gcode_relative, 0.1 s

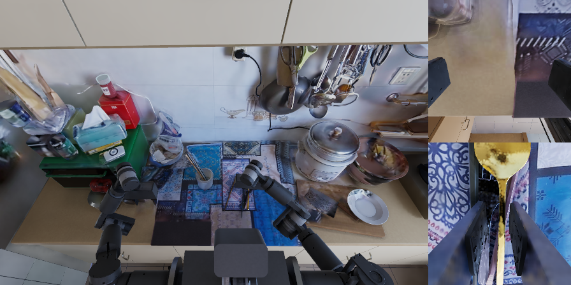R 465 -123 26, 10 0 -99, -10 -100 -1, 18. L 367 406 98, -3 -2 -100, -1 -100 2, 86. Camera -48 46 1062, 64 2 -77, 1 -100 -2

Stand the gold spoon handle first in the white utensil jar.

T1 G91 G1 X0.0 Y0.0 Z0.0 A0.0 B0.0 C0.0 S16.8
